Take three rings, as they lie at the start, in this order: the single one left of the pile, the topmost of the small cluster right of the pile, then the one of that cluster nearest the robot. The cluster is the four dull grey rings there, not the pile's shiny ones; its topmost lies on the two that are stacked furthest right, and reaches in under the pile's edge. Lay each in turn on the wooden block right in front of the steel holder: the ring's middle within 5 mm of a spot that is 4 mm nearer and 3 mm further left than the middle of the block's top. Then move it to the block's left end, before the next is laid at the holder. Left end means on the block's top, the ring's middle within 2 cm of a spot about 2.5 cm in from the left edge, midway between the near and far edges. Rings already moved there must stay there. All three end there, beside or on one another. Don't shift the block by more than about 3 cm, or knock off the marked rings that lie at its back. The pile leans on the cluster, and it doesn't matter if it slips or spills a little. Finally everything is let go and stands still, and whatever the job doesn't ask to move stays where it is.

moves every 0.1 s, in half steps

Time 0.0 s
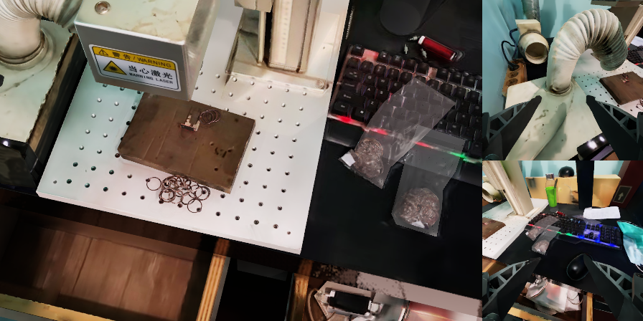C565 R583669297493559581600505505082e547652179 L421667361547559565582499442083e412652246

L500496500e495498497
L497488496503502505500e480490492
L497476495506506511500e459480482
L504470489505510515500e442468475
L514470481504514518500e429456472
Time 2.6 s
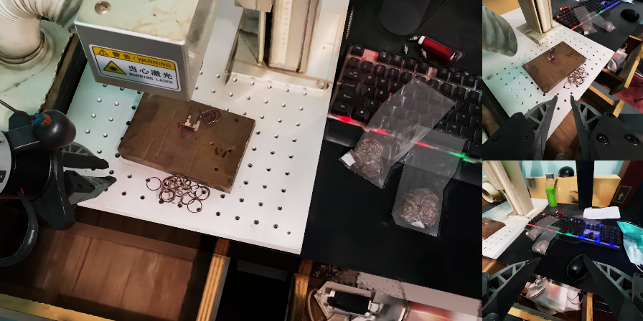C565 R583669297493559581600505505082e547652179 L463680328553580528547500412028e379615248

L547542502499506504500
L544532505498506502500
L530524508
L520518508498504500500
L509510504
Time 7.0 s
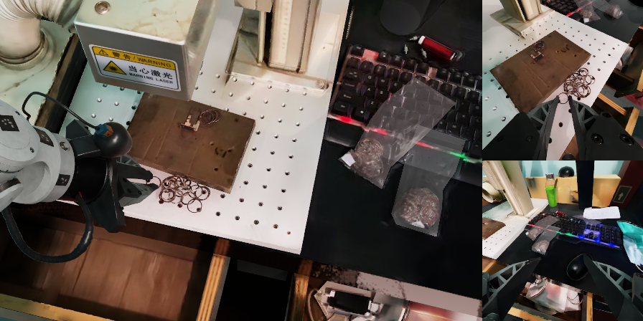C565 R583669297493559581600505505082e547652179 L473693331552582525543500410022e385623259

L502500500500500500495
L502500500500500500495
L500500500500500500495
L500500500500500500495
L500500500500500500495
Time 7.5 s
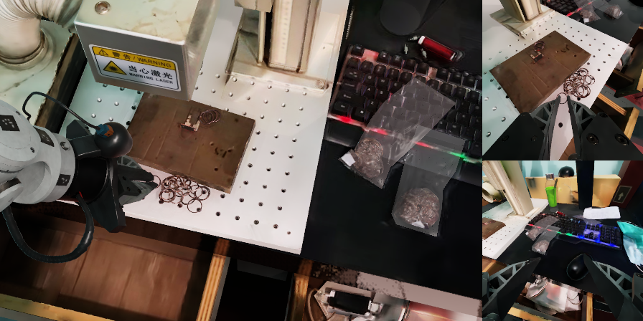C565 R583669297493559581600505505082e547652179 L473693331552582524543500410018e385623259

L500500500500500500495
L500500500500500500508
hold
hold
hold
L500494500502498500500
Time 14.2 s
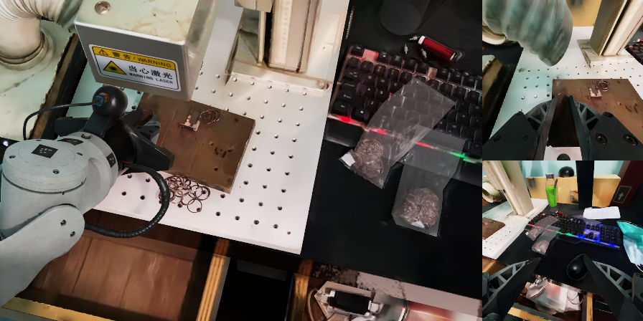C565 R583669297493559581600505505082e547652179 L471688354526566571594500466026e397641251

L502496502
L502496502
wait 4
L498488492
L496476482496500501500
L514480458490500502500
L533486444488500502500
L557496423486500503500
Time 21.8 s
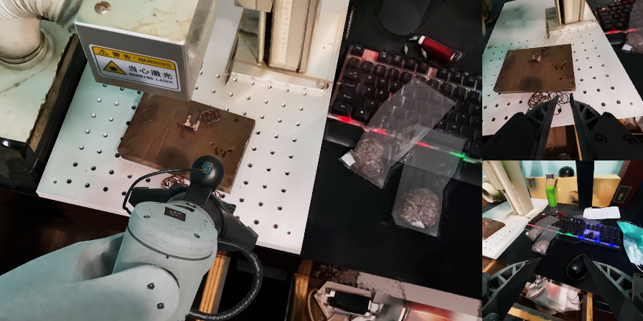C565 R583669297493559581600505505082e547652179 L491691326511581558593512466026e411647260

L498506500e497492513
L500506500e497492513
L498506502
L500504500
L500504500
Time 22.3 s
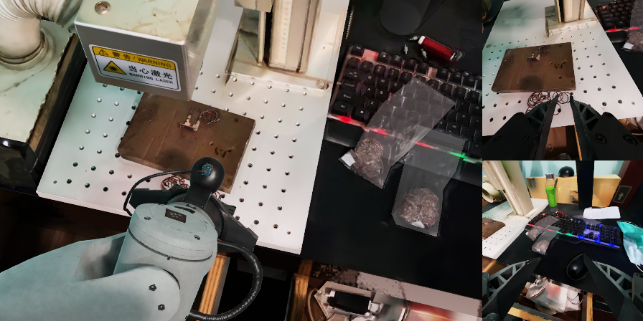C565 R583669297493559581600505505082e547652179 L491692326511581558593512466026e410647261

L500504500
L500506500
L500506500
L500506500
L500500500
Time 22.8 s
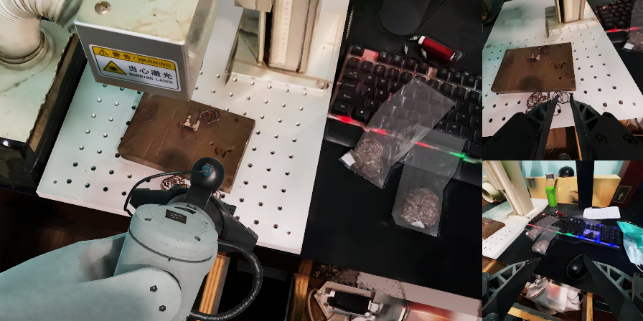C565 R583669297493559581600505505082e547652179 L491692326511581558593512466026e410647261

hold
hold
hold
L500502500500500500495
L500502500500500500495
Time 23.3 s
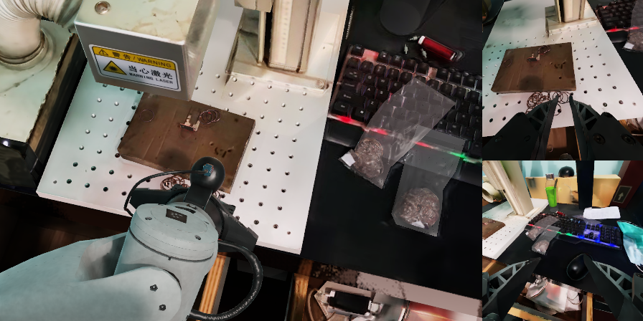C565 R583669297493559581600505505082e547652179 L491692326511581558593512466023e410647261

L500500500500500500495
L500500500500500500495
L500500500500500500495
L500500500500500500495
L500500500500500500495
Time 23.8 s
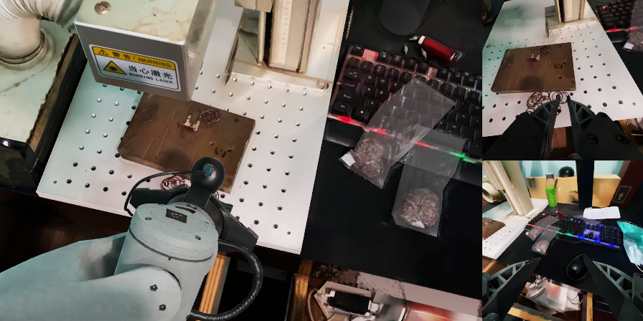C565 R583669297493559581600505505082e547652179 L491692326511581558593512466017e410647261

L500500500500500500495
L500500500500500500495
L500500500500500500508
hold
hold
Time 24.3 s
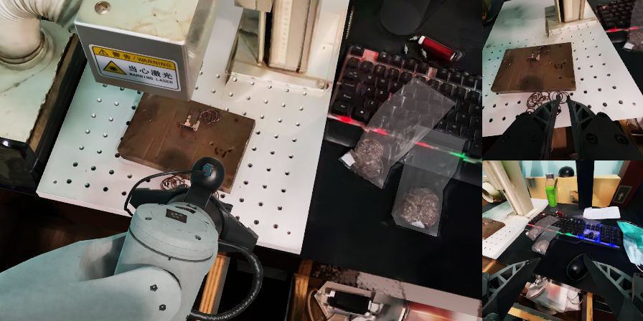C565 R583669297493559581600505505082e547652179 L491692326511581558593512466017e410646261

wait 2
L500490500502500498500
L500478500
L496464509505496495500
L490454520508494490500
L478470543510494488500
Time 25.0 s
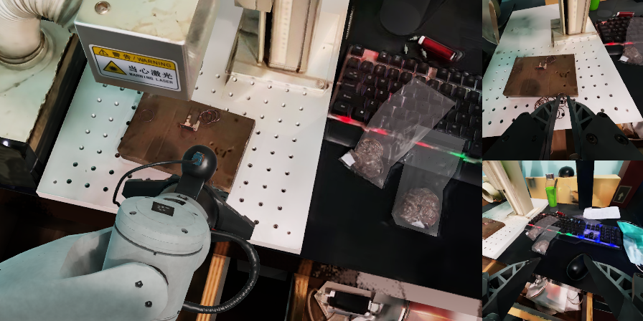C565 R583669297493559581600505505082e547652179 L490685329514578561594508468017e408645262

L468492560510496490500
L458504564509494492500
L461504559508492490500
L471506549511494492500
L478512539509494492500
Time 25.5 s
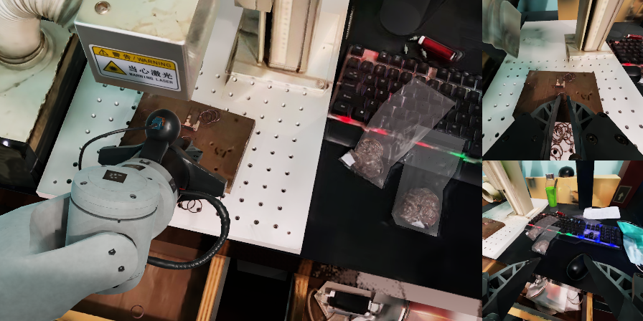C565 R583669297493559581600505505082e547652179 L484686342518571568596501473017e401640262

L489514525505496495500
L495514517
L501510506
L502506502
hold
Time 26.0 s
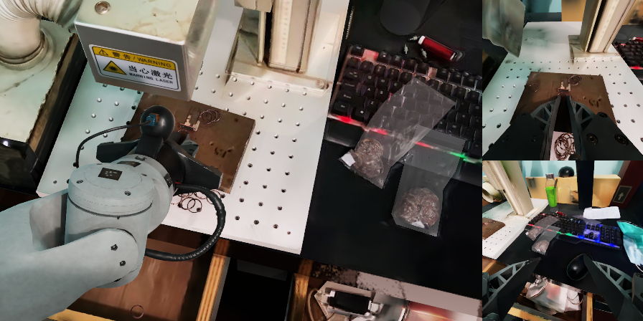C565 R583669297493559581600505505082e547652179 L483688346518569570597501474017e401640262

hold
hold
hold
L500502500500500498514
L500502500500500498514
L500500500500500500509
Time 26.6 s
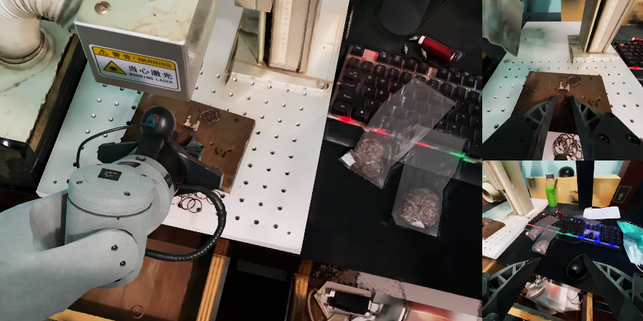C565 R583669297493559581600505505082e547652179 L483688345519569570597500474029e401640262

hold
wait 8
L498500500500500500495
L498500500500500500495
L500500500500500500495
L502500500500500500495
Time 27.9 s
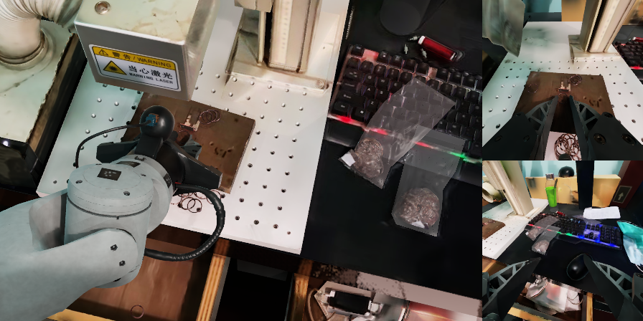C565 R583669297493559581600505505082e547652179 L482688346518569570597500474025e401640262

L502500500500500500495
L502500500500500498495
L502500500500500498495
L502500498500500500495
L500500498500500500495
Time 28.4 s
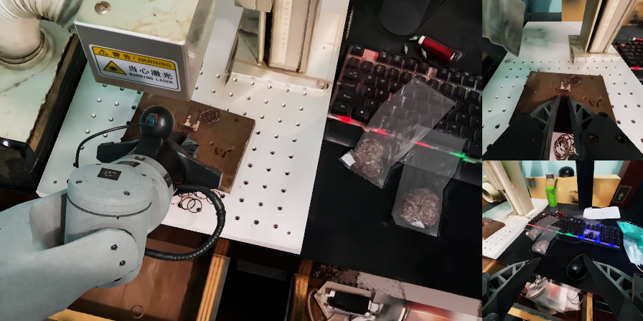C565 R583669297493559581600505505082e547652179 L483688346518569570597500475018e401640261

L500500498500500500495
L502500500500500500495
L502500500500500500495
L500500500500500500508
hold
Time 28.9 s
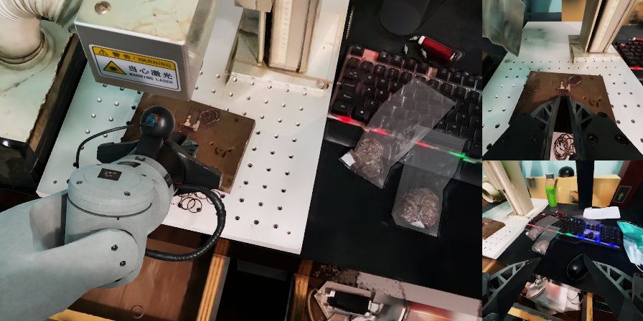C565 R583669297493559581600505505082e547652179 L483688346518569570597500475017e401640261

hold
hold
L496492499502502500500
L489484498
L475484507504506499500
L463488518506508499500
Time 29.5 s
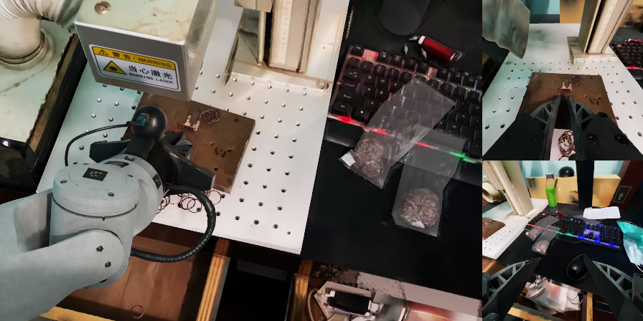C565 R583669297493559581600505505082e547652179 L480687346522568570596499471017e397637261

L456494523506508501500
L464498522506508499500
L472502520506504499500
L479506517504502501500
L492504510
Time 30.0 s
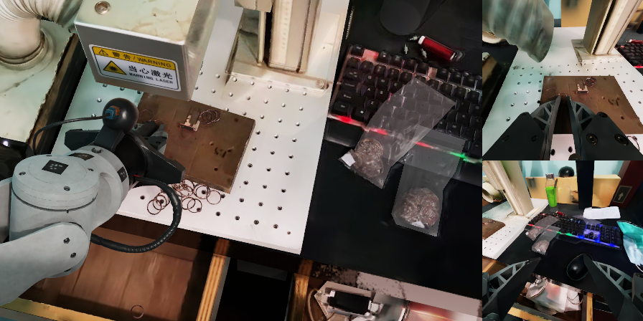C565 R583669297493559581600505505082e547652179 L474688349526566571594499466017e391631260

L495502505
L498498502502500500514
L499498504502500500508
L499498504
L498498502
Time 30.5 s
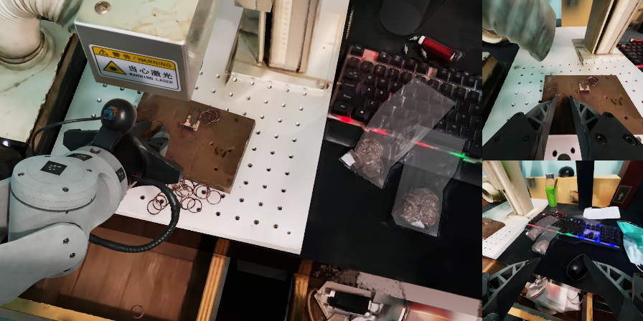C565 R583669297493559581600505505082e547652179 L474688350526565571594500466026e391631260

L500496502
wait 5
L498488492498500500500
L497476484496500503500
L510480461493500504500
L527488441489500504500
L546498419484500503500
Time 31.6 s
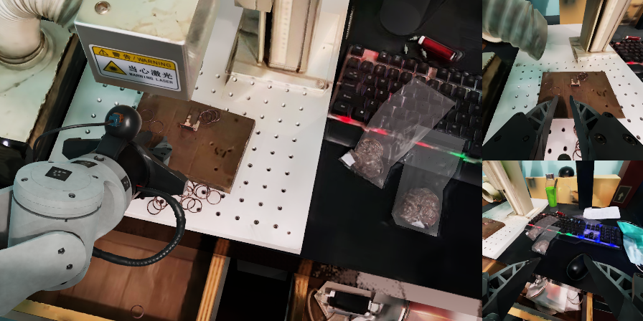C565 R583669297493559581600505505082e547652179 L476684341523570568594501467026e391631259

L556500407484502503500
L558506408482502502500
L553510420482502502500
L544518438484502503500
L536526449486502503500e540540488
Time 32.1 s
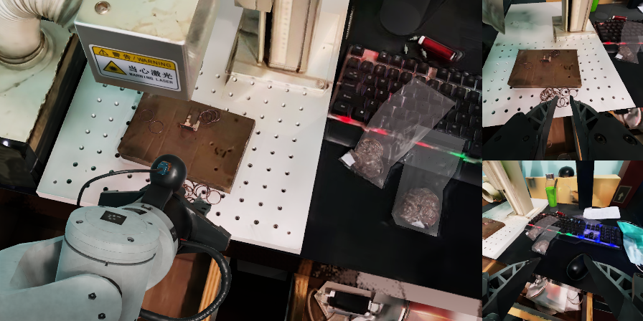C565 R583669297493559581600505505082e547652179 L487686323520579557594501466026e399640258

L526526468490500502500e532532487
L516524478492498502500
L508514488
L505508493
L501504496
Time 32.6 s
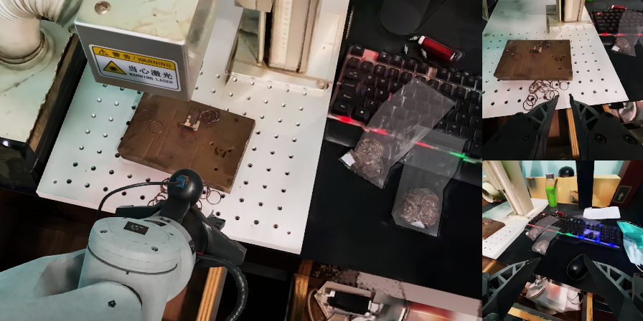C565 R583669297493559581600505505082e547652179 L490689319519582554594500466026e404644256

L499504496
L499504496
L501504496
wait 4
L504504507
L509508514
L511510514
L508510511
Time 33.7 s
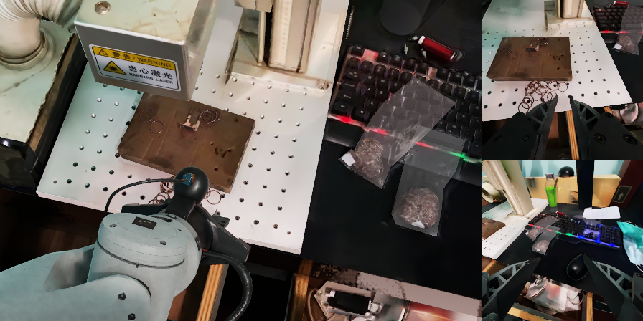C565 R583669297493559581600505505082e547652179 L491691321519582554594500466026e405645257

L504510507
L501508504
L504504501
L505502497
L509502494
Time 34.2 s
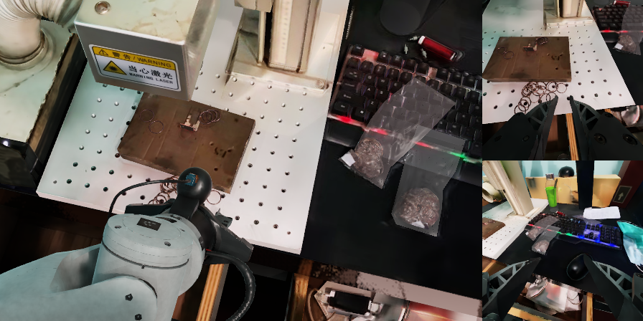C565 R583669297493559581600505505082e547652179 L492692321519582554594501466026e406646257

L511502494
L513502493
L511502494
L512502491e514512489
L512502491e516514487
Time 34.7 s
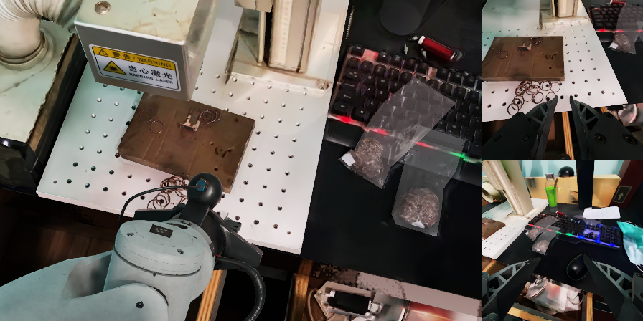C565 R583669297493559581600505505082e547652179 L495692319519582554594501466026e408648256

L512502491
L511502494
L507498494
L505492497
L500488500
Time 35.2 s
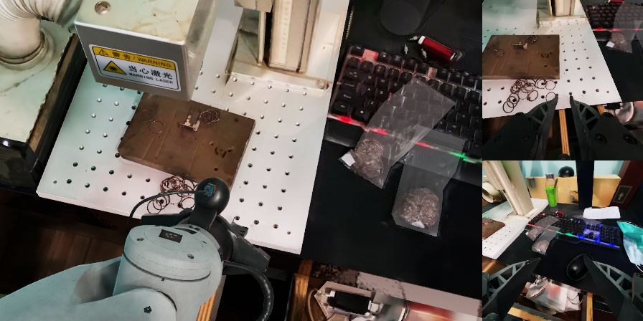C565 R583669297493559581600505505082e547652179 L496692318519582554594501466026e410649255

L498484502
L486488509
L478492511
L473498510
L477500507
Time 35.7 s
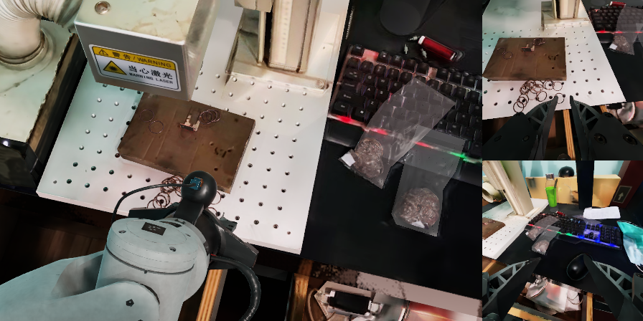C565 R583669297493559581600505505082e547652179 L493691319519582554594500466026e407647255

L487498505
L495498503
hold
hold
L500496502
L500496502
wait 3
L500504502
L502510502
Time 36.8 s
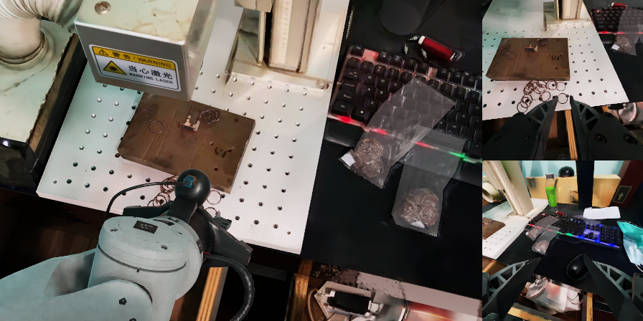C565 R583669297493559581600505505082e547652179 L492691320519582554594500466026e406646255

L500512502
L502510498
L502506498
L502506498
L502506498
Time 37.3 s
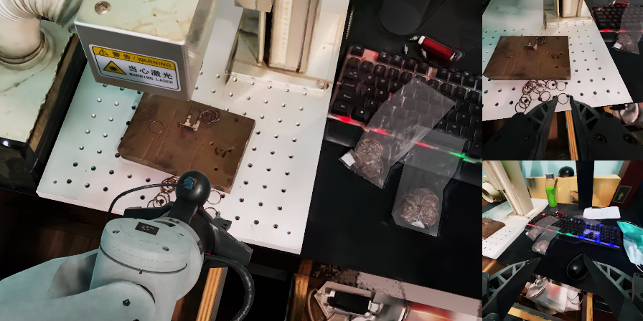C565 R583669297493559581600505505082e547652179 L492692320519582554594500466026e406646255

L502506498
L502508498
L502508500
L500506498
L500500500
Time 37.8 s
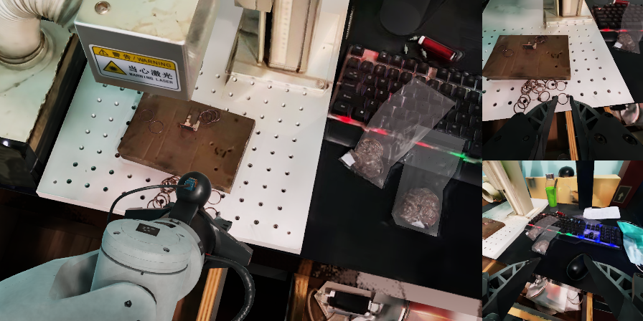C565 R583669297493559581600505505082e547652179 L492693320519582554594500466026e406646255

hold
hold
hold
L500500500500500500495
L500500500500500500495
